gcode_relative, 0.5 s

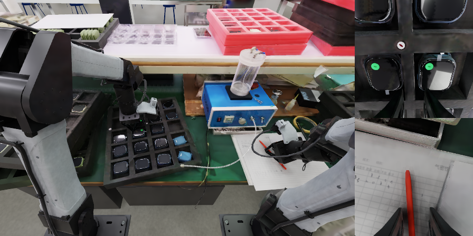R 249 -363 17, 54 17 -82, 30 -95 0, 30. L 340 168 48, 0 3 -100, -97 -23 -1, 25. Camera -62 2 516, 69 -2 -72, -1 -100 1

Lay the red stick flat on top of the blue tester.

T1 G91 G1 X0.0 Y0.0 Z0.0 A0.0 B0.0 C0.0 S29.9
T2 G91 G1 X0.1 Y-0.2 Z-0.7 A-0.1 B0.1 C0.0 S24.0
